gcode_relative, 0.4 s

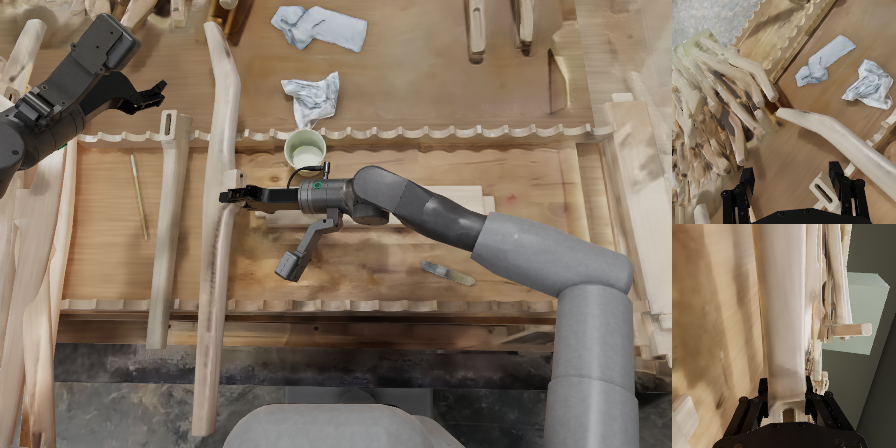R 419 222 93, 7 96 -26, -4 27 96, 29. L 535 302 315, 81 -21 -54, -52 -68 -51, 72. Camera 164 -5 824, 28 6 -96, 2 -100 -5

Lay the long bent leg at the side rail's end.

T1 G91 G1 X0.1 Y-0.7 Z-5.0 A0.0 B0.0 C0.0 S0.0
T2 G91 G1 X0.0 Y0.0 Z0.0 A0.0 B0.0 C0.0 S72.4
